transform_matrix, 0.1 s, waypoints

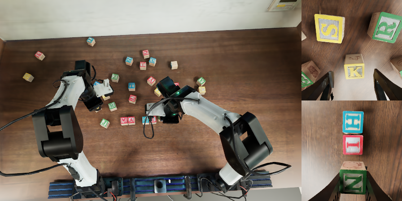R 274 -25 60, -1 27 -96, 100 2 0, 29. L 350 273 51, 0 0 -100, -85 -53 0, 57. Camera 22 31 908, 36 -1 -93, -4 -100 -1
right matrix: -0.019 1.000 -0.008 0.274 0.964 0.021 0.266 -0.025 0.266 -0.003 -0.964 0.060; gripper: 0.029
left matrix: 0.530 -0.848 -0.003 0.350 -0.848 -0.530 -0.002 0.273 0.000 0.003 -1.000 0.051; gripper: 0.057

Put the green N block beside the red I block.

right matrix: -0.020 1.000 -0.012 0.273 0.964 0.023 0.266 -0.025 0.267 -0.006 -0.964 0.060; gripper: 0.014
left matrix: 0.516 -0.857 -0.011 0.348 -0.857 -0.516 -0.001 0.270 -0.005 0.010 -1.000 0.048; gripper: 0.058
